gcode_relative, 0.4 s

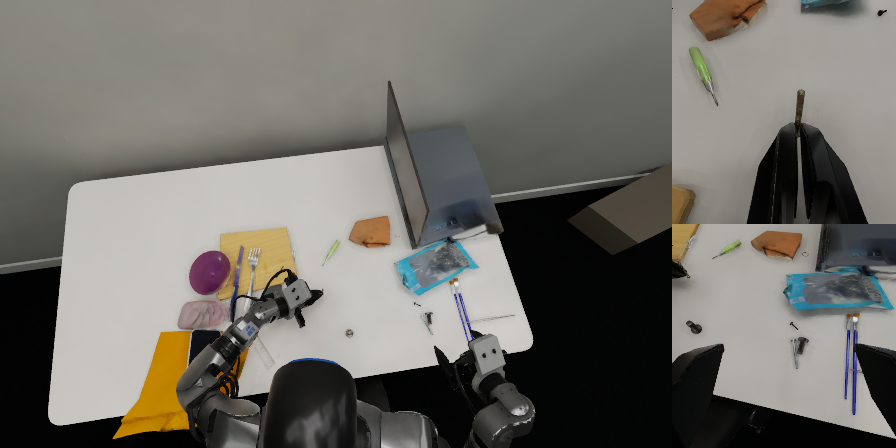R 162 -265 194, 72 35 -60, 40 -92 -6, 82. L 285 23 36, 41 -78 -48, -88 -48 2, 3. Camera 77 -13 1020, 38 0 -93, 3 -100 1

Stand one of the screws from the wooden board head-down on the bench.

T2 G91 G1 X-0.4 Y-3.1 Z-15.3 A-1.4 B-0.6 C0.5 S0.0
